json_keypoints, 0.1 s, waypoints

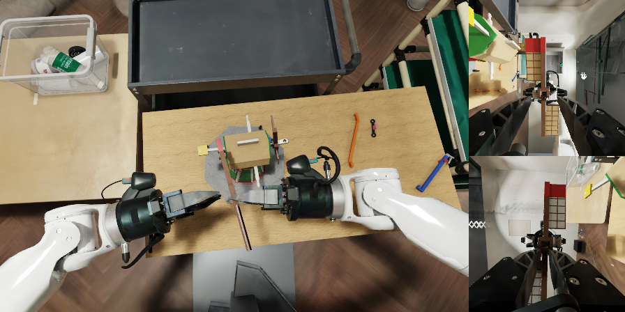R 344 14 363, 3 100 -1, -1 -1 -100, 9. L 352 60 365, 23 -97 0, 1 0 100, 42. Camera 308 22 861, 24 -1 -97, -4 -100 0
{"right": {"points": [340.7, -106.4, 364.1, 344.0, 13.7, 377.2, 343.8, 13.4, 348.4]}, "left": {"points": [324.2, 176.4, 365.0, 352.4, 59.8, 396.0, 351.7, 59.5, 334.3]}}

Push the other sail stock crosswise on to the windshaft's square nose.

{"right": {"points": [339.9, -107.3, 364.6, 343.2, 12.8, 372.5, 343.1, 12.5, 352.5]}, "left": {"points": [321.6, 188.2, 365.0, 351.1, 71.4, 394.5, 349.9, 72.1, 331.8]}}
